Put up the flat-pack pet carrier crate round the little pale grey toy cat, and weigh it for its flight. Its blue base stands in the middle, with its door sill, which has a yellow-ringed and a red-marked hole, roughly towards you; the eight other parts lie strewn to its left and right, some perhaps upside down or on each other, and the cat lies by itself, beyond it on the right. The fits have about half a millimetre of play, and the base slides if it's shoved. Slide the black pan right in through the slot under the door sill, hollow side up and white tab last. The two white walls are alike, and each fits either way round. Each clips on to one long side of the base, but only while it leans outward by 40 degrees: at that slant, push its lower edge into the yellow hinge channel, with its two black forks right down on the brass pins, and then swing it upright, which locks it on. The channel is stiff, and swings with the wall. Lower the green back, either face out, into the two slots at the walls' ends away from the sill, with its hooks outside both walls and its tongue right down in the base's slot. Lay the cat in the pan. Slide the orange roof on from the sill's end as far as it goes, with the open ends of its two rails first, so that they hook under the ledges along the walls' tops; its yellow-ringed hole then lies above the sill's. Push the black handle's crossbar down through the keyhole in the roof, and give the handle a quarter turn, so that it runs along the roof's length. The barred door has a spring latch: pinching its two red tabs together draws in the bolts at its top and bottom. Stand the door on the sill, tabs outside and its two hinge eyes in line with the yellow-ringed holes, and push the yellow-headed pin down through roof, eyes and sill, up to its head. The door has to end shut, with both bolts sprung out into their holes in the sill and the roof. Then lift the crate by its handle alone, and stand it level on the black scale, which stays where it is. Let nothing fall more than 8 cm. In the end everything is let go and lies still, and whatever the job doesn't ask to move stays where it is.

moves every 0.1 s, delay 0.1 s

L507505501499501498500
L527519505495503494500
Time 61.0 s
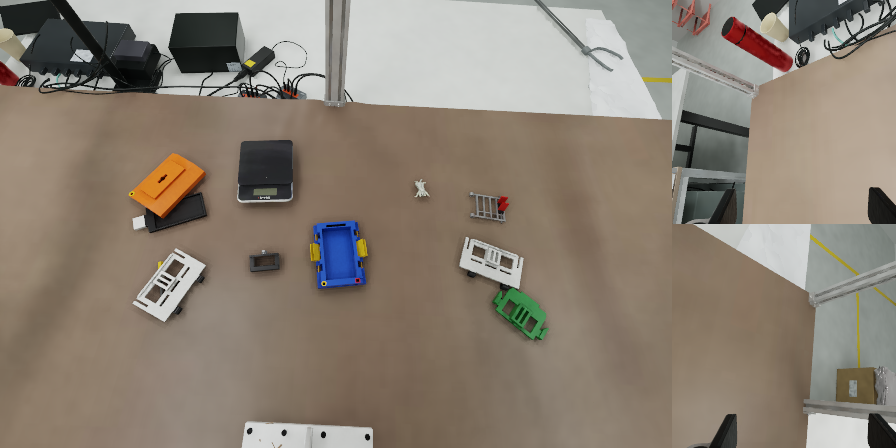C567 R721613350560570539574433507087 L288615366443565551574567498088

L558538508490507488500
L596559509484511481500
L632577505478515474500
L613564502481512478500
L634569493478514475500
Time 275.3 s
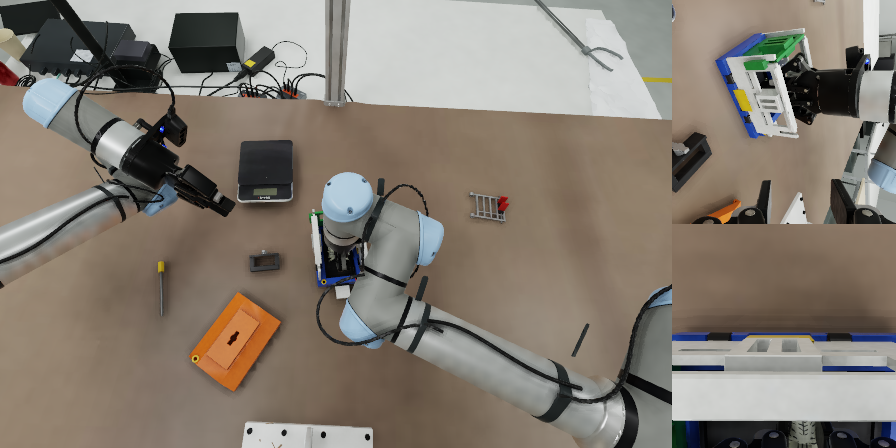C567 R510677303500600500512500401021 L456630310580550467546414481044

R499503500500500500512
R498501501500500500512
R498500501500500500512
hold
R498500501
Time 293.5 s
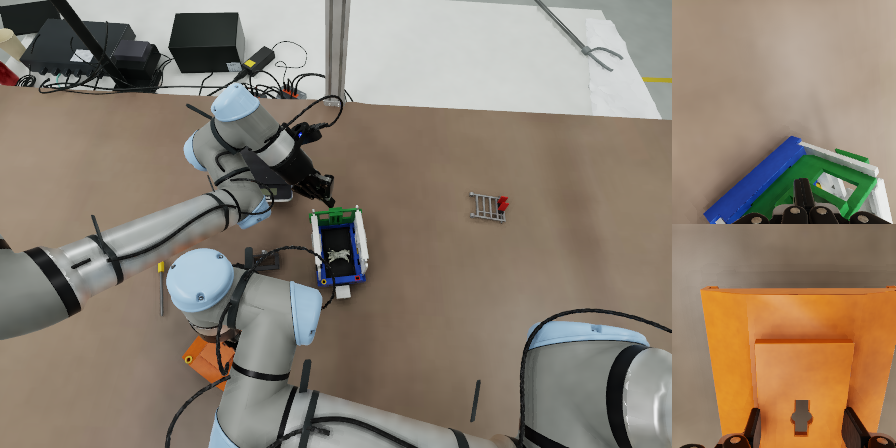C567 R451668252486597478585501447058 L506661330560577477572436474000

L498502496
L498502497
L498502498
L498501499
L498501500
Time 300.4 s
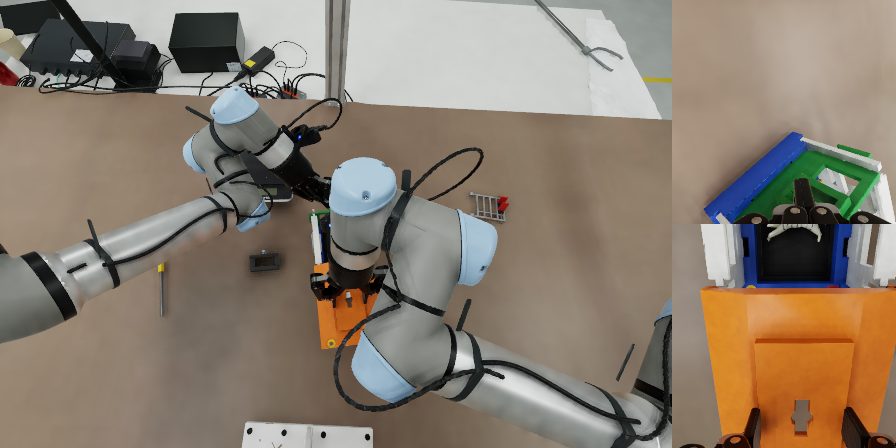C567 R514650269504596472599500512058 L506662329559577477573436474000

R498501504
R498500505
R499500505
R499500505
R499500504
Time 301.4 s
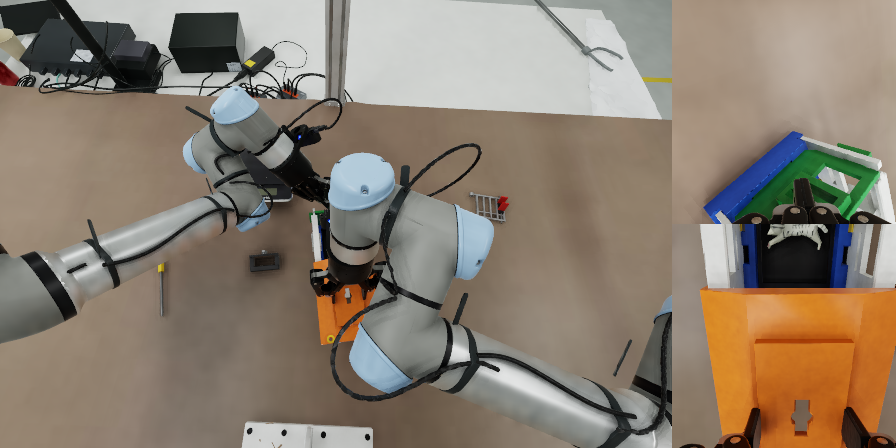C567 R514650271504596472599500512058 L506662329559577477573436474000

R499499504
R498499504
R498499504
R498499503
R499500502
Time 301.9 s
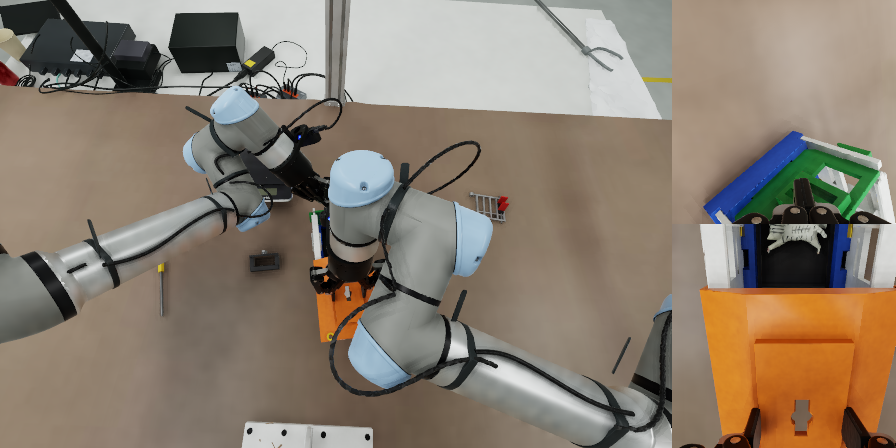C567 R514650272504596472599500512058 L506662329559577477573436474000

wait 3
R498500504500501501490
R497500506
R496500508
R496500509500502501490
R496500514
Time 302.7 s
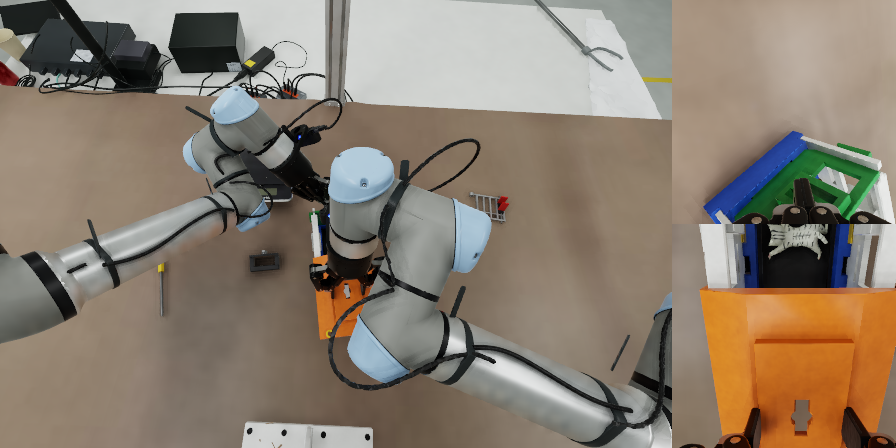C567 R513650274503596472599500512058 L506662329559577477573436474000

R496500517
R497500517
R497500519
R497499520
R498499518
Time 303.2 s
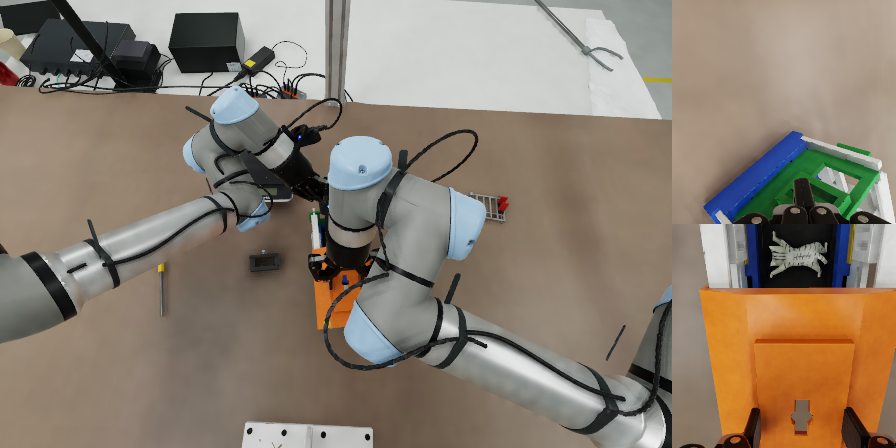C567 R512650278502596472599501510058 L506662329559577477573436474000

R498499519
R498499520
R498499518
R497499519
R497499521
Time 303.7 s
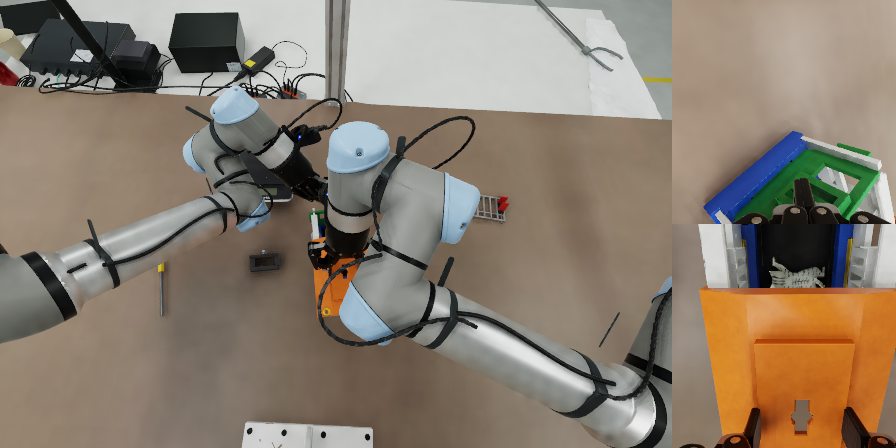C567 R512650284502596472599501510058 L506662329559577477573436474000

R497499518
R497500520
R497500521
R497500518
R497499519
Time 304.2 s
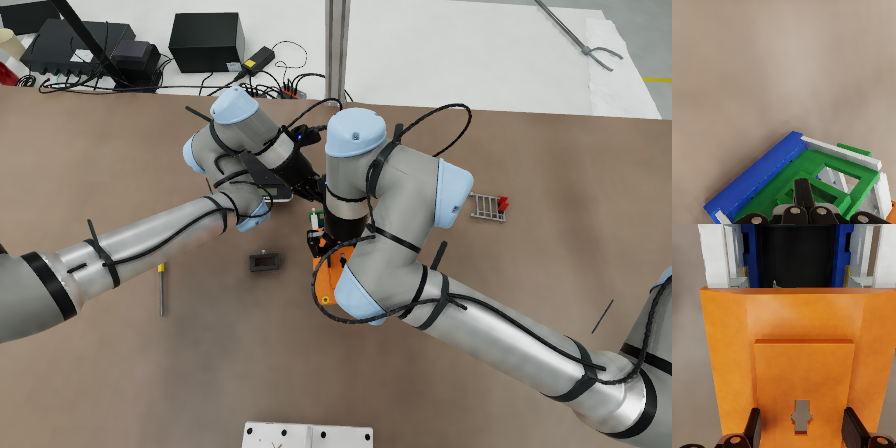C567 R511650290502596472599501510058 L506662329559577477573436474000

R497499518
R498499518
R498499518
R498499517
R498499516
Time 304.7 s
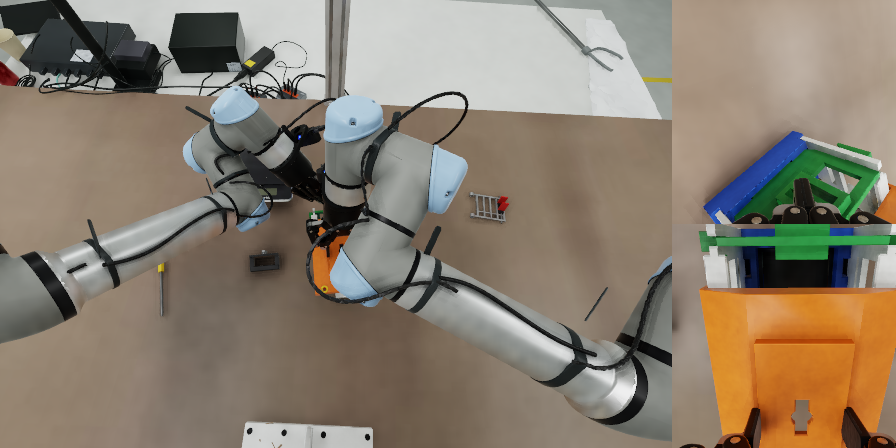C567 R510650295502596472599501510058 L506662329559577477573436474000

R498499515
R498499513
R498499512
R498499510
R498499510
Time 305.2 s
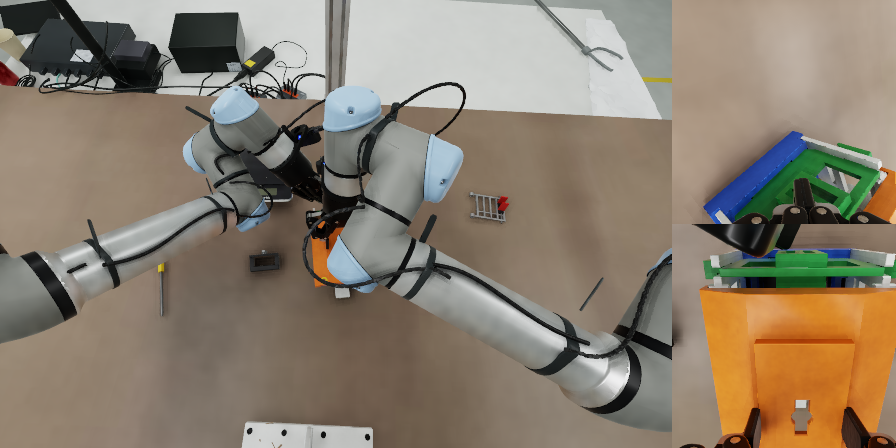C567 R510650300502596472599501510058 L506662329559577477573436474000

R498499509
R498499508
R498500507
R498500507
R499500506
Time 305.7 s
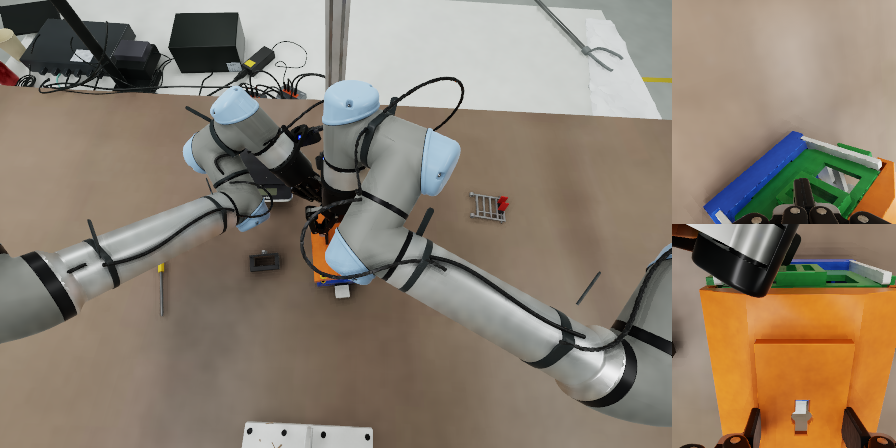C567 R510650302502596472599501510058 L506662329559577477573436474000

R499499506
R499499505
R499499505
R499499505
R499499504
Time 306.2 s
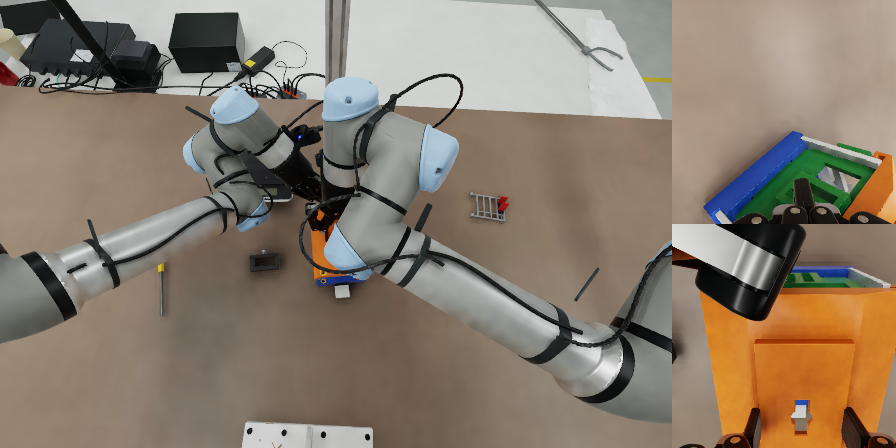C567 R510651304502596472599501510058 L506662329559577477573436474000

R499499504
R499499504
R499499504
R499499504
R499500505
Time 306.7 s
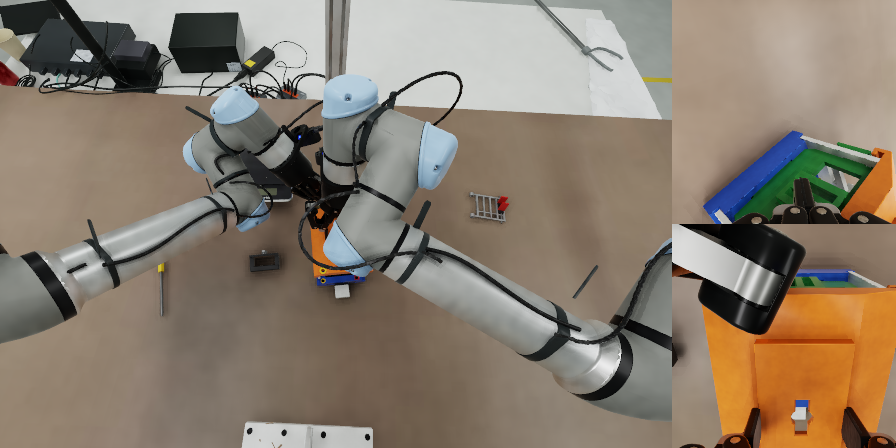C567 R509650305502596472599501510058 L506662329559577477573436474000

R499500505
R499500505
R500500504
R500500504
R501500503
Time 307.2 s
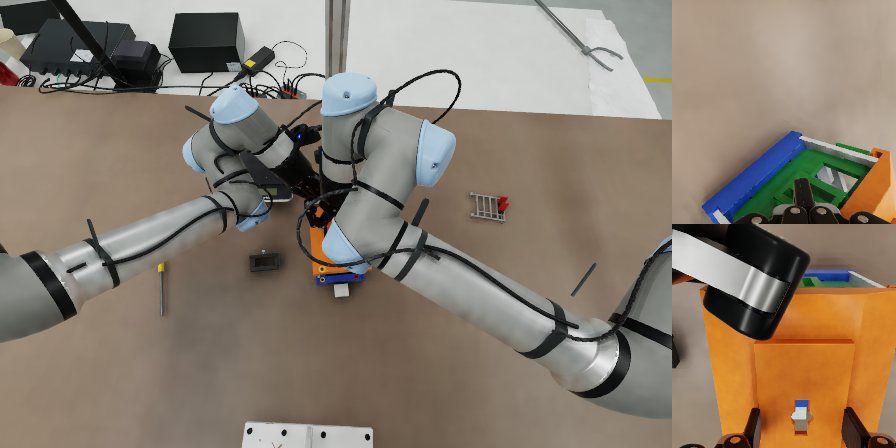C567 R509650305502596471599501510058 L506661330559577477573436474000

R501500503
R501500503
R501500503
R501500503
R501500503 L501501498
R501500503 L501501498
R501500502 L501501498
R501500502 L501501498
R501500502 L501500498
R501500502 L500500498
R501500502 L500500500
R501500502 L500500502
R501500502 L500501504
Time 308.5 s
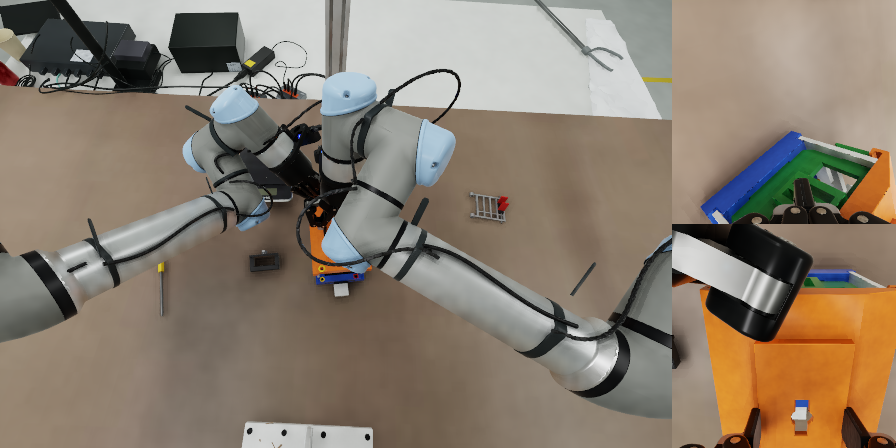C567 R509650306502596471599501510058 L506661330559577477573436474000

R501500502 L500501506
R501501502 L499500507
L499500509
R501500501501500500514 L499499509
R501500501501500500510 L499500509
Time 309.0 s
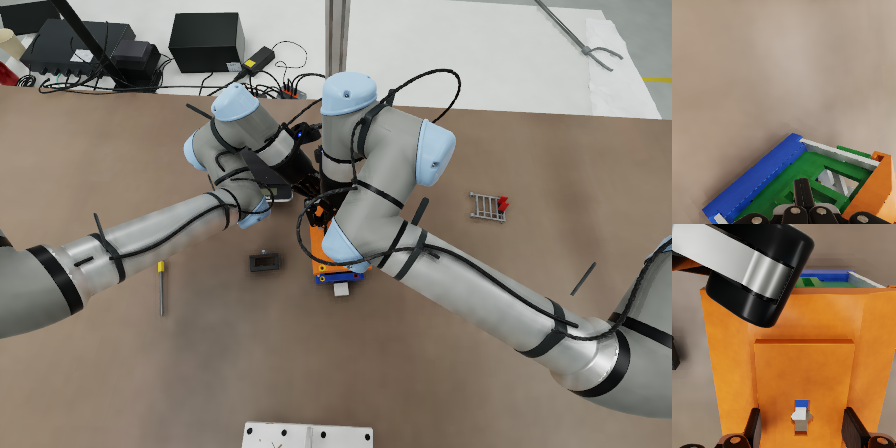C567 R509650306502596472599501510058 L506662331559577477573436474000

R501500501501500500510 L497496508500500500540
R501500500501500500510 L495492506500500500540
R501500500500500500510 L494489505500500500540
R501500499 L495490504500500500540
R500494499 L492490503500500500529
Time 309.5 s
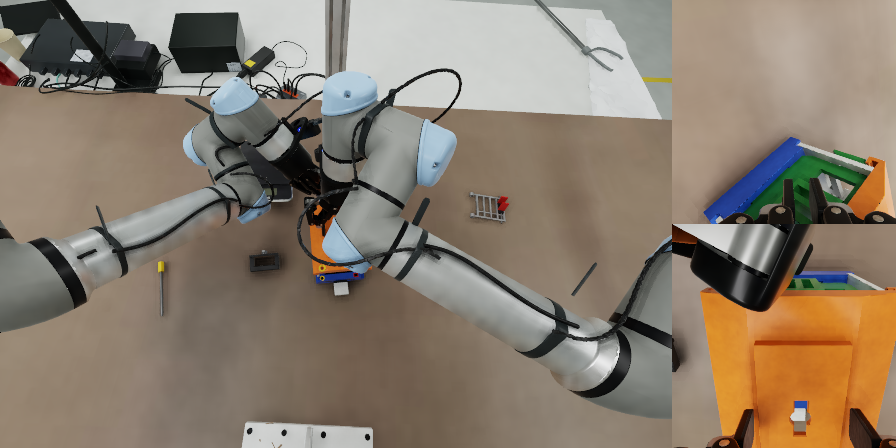C567 R509650306502596473599501510067 L506660333560577477572436474022

R500488499 L491488503500500500515
R500485499 L491488503
R499481499 L490487504
R499478499 L490486504
R498478499 L490487504
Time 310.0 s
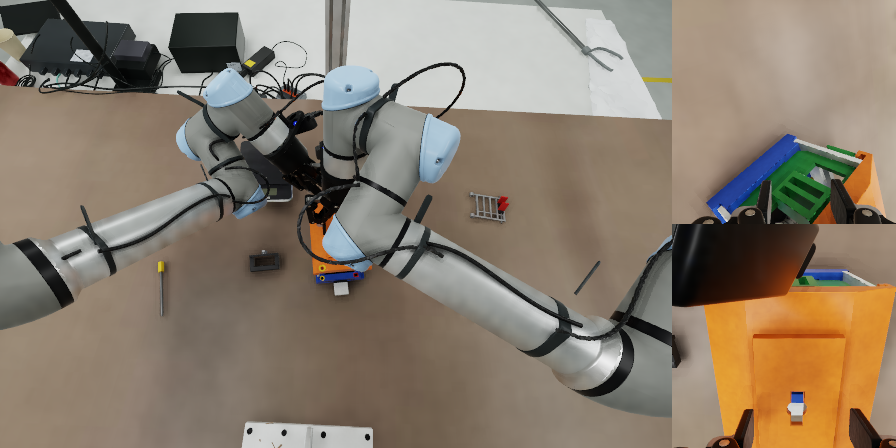C567 R510648306502596472599501510067 L504656334560577477572436474044

R498483499 L492490503
R498488500 L494494502
R498493500 L496497501
R499496500 L497499501
R499497499 L497500501
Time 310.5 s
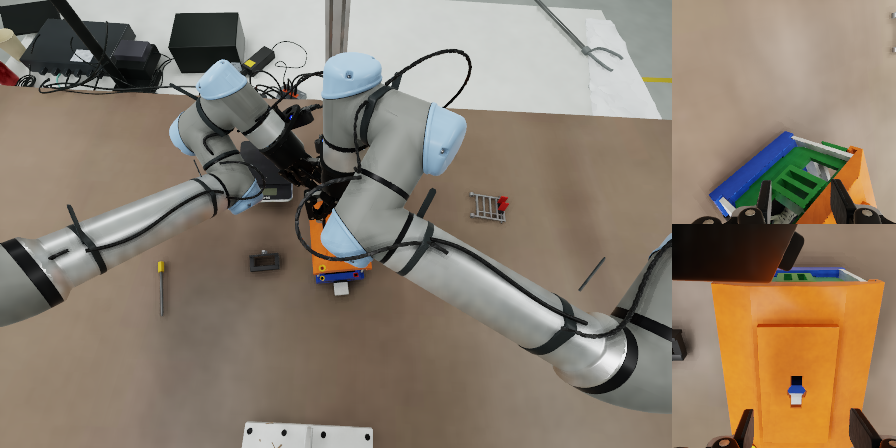C567 R510643306502596472599501510067 L502653335560577477572436474044

R499498499 L497501501
R499498499 L497501501
R499499499 L498501500
L498501500
L498501500
L498502500
L498502501
L498502501
L498502501
L498501501
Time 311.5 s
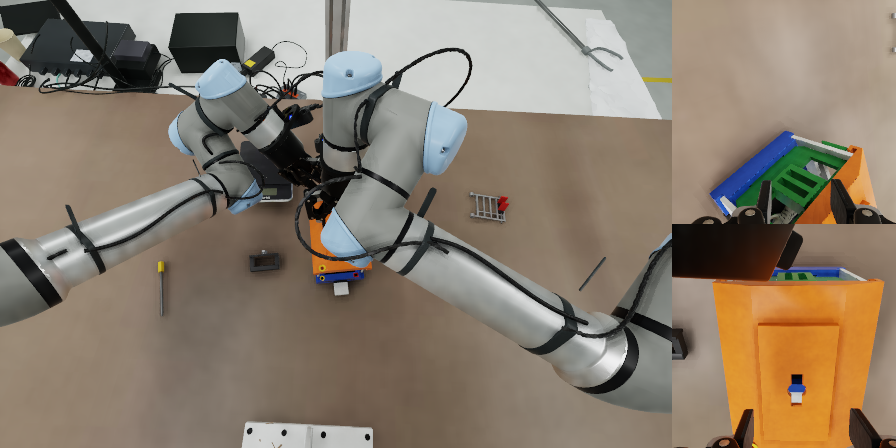C567 R509643306502596472599501510067 L502653335560577477572436474044

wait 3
R500499501500498501500
R501499502500493503500
R502498504501485506500
R504497506501476510500
R507496508502468513500
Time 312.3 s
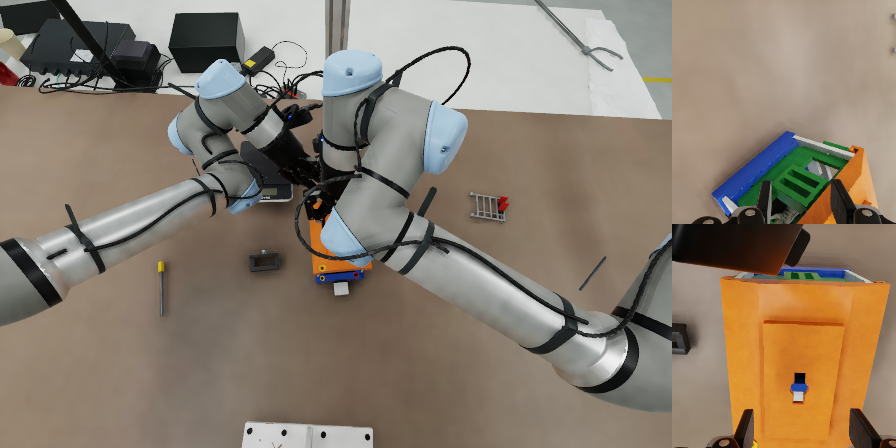C567 R509642306501596472599503516067 L502653335560577477572436474044

R510496509502462515500
R510496509502459515500
R510496509503460515500
R509497508503464513500
R508498507502472510500
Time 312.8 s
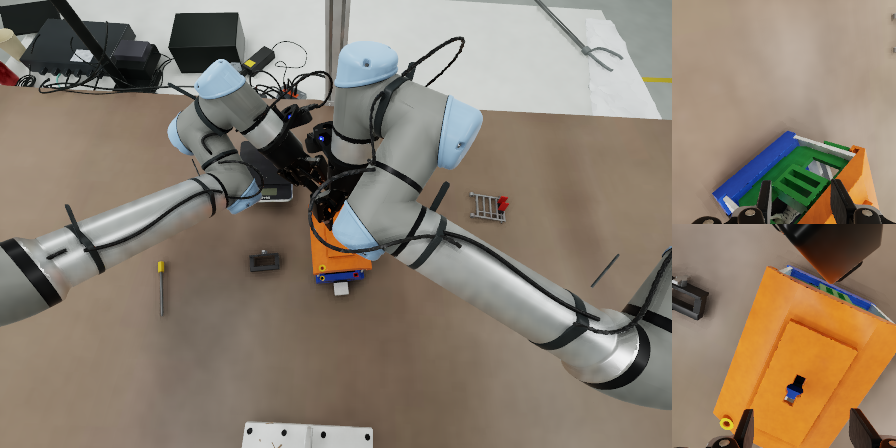C567 R511641309497597474584516552067 L501653335560577477572436474044

R506499505501482507500
R505500503501490504500
R504501502500495502500
R504501501
R503501501
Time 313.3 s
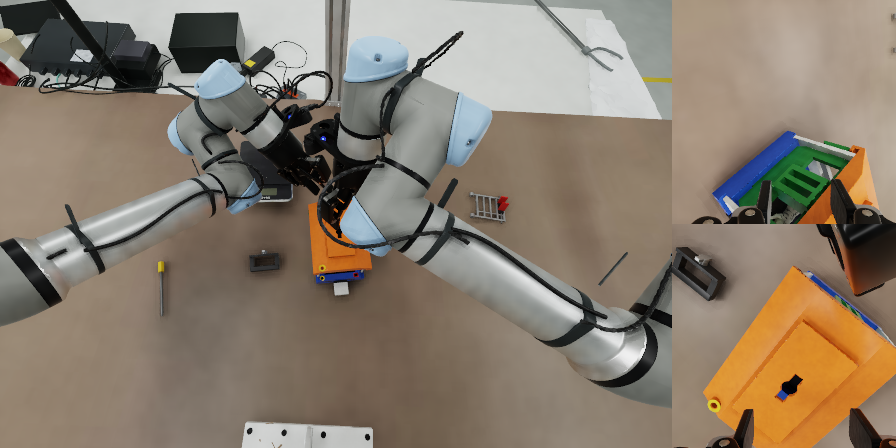C567 R512640310495597475571521567067 L501653335560577477572436474044

R503501501
R503502501
R503502501
R503502501
R503502501
R503502501
R503502500
R502502500
R502502500
hold
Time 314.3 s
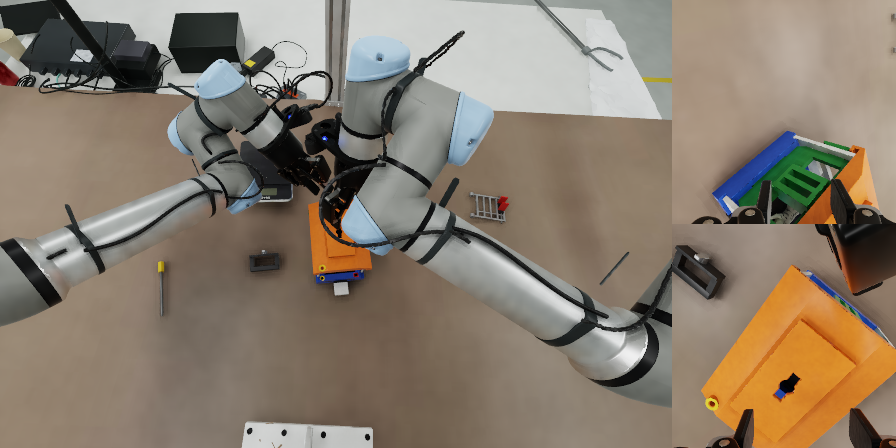C567 R512640310495597474571522567067 L501653335560577477572436474044

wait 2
R503501502
R510504506500498500500
R521509514500495500500
R535515522499492500500
R550520531499489501500
R566525539498486501500
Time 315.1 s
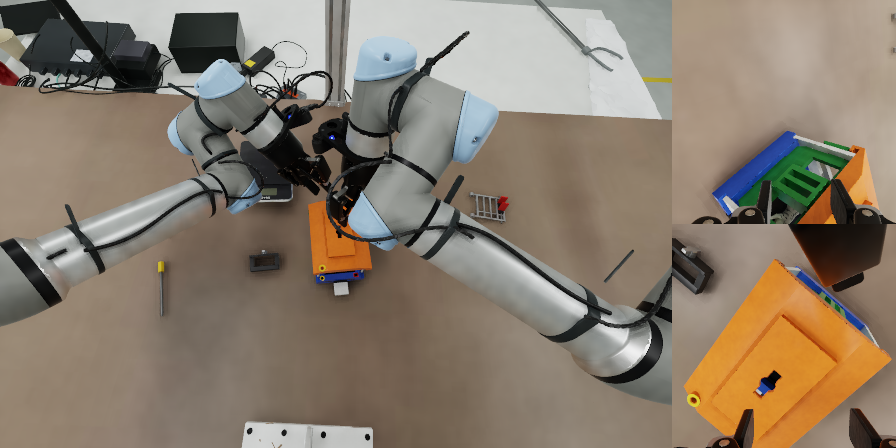C567 R517642313496596474568522570067 L501653335560577477572436474044

R581528545498484502500
R594531549497482503500
R607532550497481504500
R617532549496480505500
R592524537497484504500
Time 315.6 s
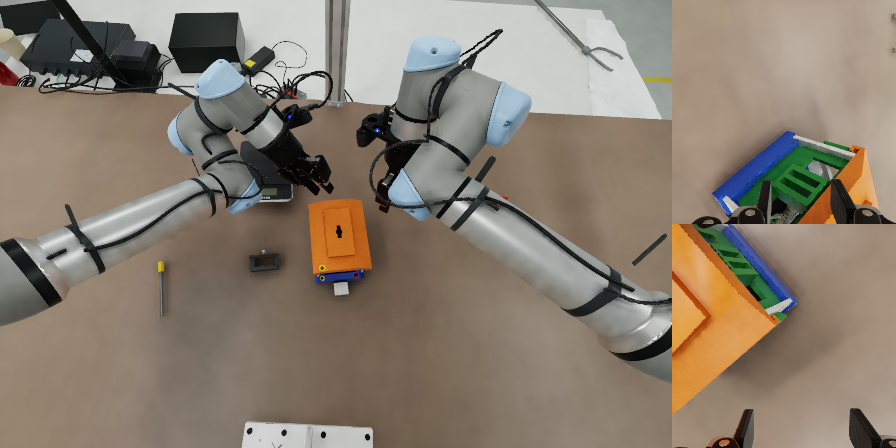C567 R542651327498596471555525580067 L501653335560577477572436474044

R598523534497484505500
R603521532497484506500
R615522531496482507500
R624521528496482509500
R597516520497486507500
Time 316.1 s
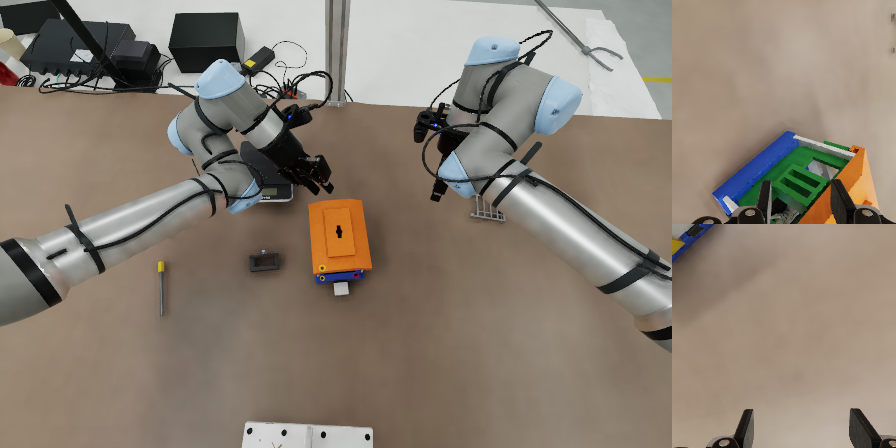C567 R573658338499595467539531587067 L501653335560577477572436474044

R596514516497487508500
R594512512498487508500
R596512509498487508500
R594510507499487509500
R585509504499489508500
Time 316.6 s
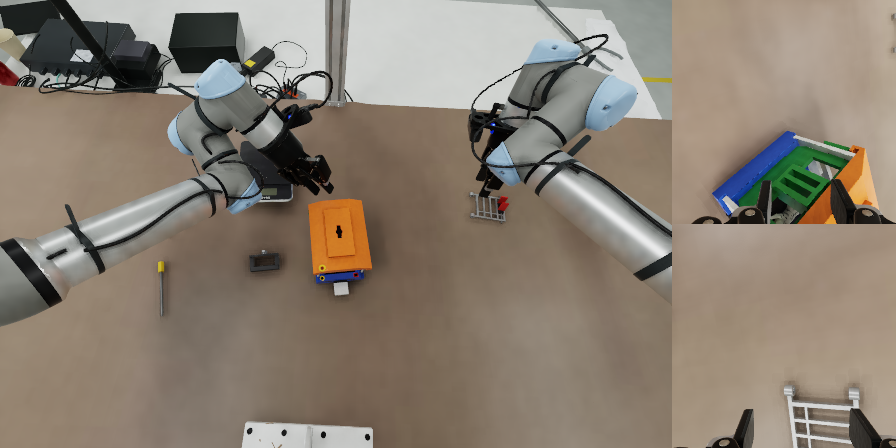C567 R604663343496593464523536591067 L501653335560577477572436474044

R570507502499491507500
R552505500499494505500
R533503499500496503500
R519501499500498502500
R509501500
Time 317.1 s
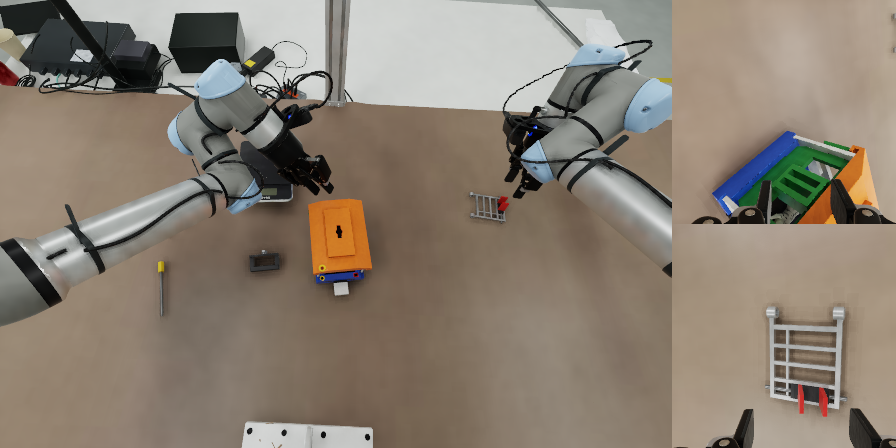C567 R624665344493593463512538592067 L501653335560577477572436474044

R504500500
hold
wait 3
L501501501500499501500
L503504504501496502500
L506508508503492504500
